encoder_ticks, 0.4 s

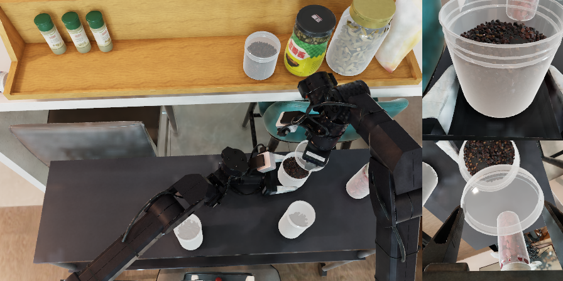R joints 17 130 -110 71 1 -48, 361 -220 1, 1 1 -100, 91 -42 1, 79. L joints -46 173 -98 -68 -39 1, 359 -190 -125, 7 -99 -11, -100 -7 -1, 77. Camera 6 15 776, 45 1 -89, 2 -100 -1
2242,3528,794,2858,2058,1505,79,1526,4018,936,1272,1602,2059,77

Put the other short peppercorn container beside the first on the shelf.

2279,3542,893,2752,2059,1529,38,1526,4017,937,1272,1602,2059,36
